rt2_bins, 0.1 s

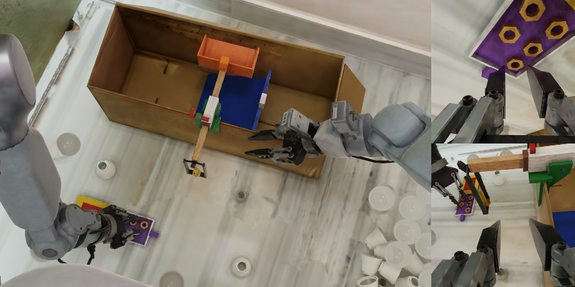R 423 8 229, -16 80 -57, 99 9 -14, 31. L 222 208 29, 27 -33 -90, 79 61 2, 22. Camera 110 -14 1211, 29 9 -95, 30 -95 0

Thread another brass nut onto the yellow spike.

0 128 128 128 128 128 128 175 128 127 128 128 128 127 190
